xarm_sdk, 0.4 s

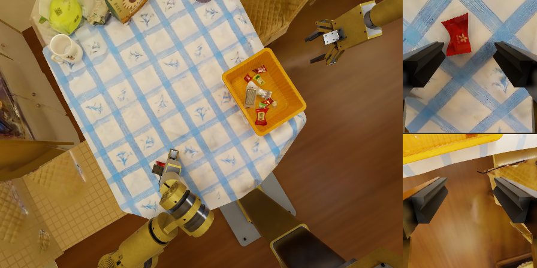R 560 -361 171, 15 7 -99, 96 -23 13, 59. L 471 252 60, 15 10 -98, 69 -73 3, 63. Camera 475 109 908, 4 -2 -100, -51 -86 0
right.set_servo_cartesian([560.5, -360.8, 170.7, 172.3, -6.1, 77.6])
right.set_gripper_position(552)
left.set_servo_cartesian([470.7, 251.6, 60.4, 178.4, -10.4, 43.6])
left.set_gripper_position(591)

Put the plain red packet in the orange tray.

right.set_servo_cartesian([560.3, -360.9, 170.7, 172.3, -6.1, 77.5])
right.set_gripper_position(560)
left.set_servo_cartesian([468.0, 275.4, 61.4, 179.3, -10.1, 46.5])
left.set_gripper_position(599)
